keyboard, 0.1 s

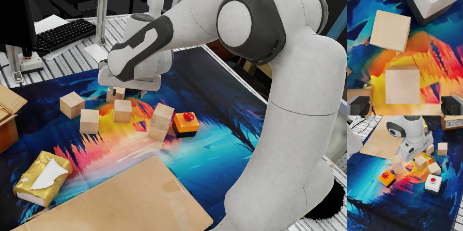R -1 674 769, -3 100 -2, 99 3 14, 77. Camera 789, 16 68 71, 97 -23 0

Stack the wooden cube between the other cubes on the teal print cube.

> a1 f3 w1
